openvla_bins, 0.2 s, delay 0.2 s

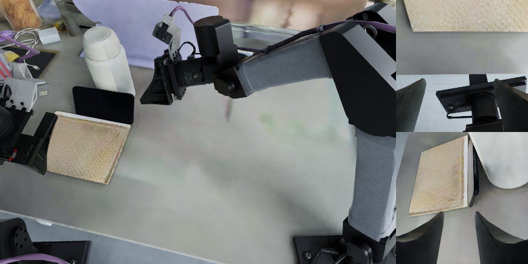R -117 -87 606, -96 8 25, 18 -50 85, 40. L -340 57 504, 2 40 91, 97 20 -11, 87. Camera 556, 2 -57 -82

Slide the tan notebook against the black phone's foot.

done
